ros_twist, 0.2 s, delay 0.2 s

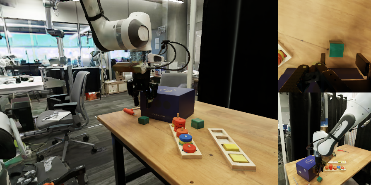R 503 184 80, 0 0 -100, -21 98 0, 53. Camera 73 -311 269, 63 75 -20, 76 -65 -3

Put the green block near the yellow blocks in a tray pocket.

twist: {linear: {x: 0.000, y: -0.002, z: 0.001}, angular: {x: 0.00, y: 0.00, z: 0.00}}
gripper: {position: 0.054}
